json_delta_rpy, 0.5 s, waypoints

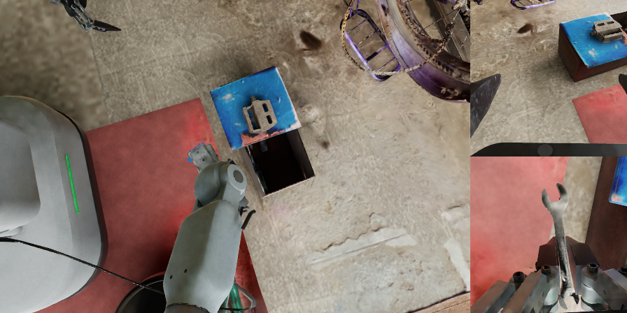R 425 -69 172, 4 23 -97, 94 31 11, 10. L 303 330 389, 80 -21 -56, -26 -97 0, 101. Camera 429 -201 1110, 5 17 -98, 96 -27 0

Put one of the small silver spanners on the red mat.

{"right": {"position": {"x": -51.1, "y": 2.3, "z": -28.7}, "rotation": {"roll": 0.0, "pitch": 0.8, "yaw": 6.3}, "grip": 0.04}}
